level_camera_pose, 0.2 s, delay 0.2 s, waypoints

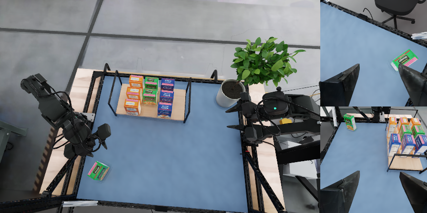R 295 699 246, -78 63 4, 6 1 100, 60. L -240 753 125, 39 82 -42, -87 18 -45, 60. Camera 1016, 1 92 39, 100 -2 0
R574675312422563504506501600060 L440688281539582458413518455060

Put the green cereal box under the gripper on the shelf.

R574675312422563504506501600061 L435706269508596472402512513061
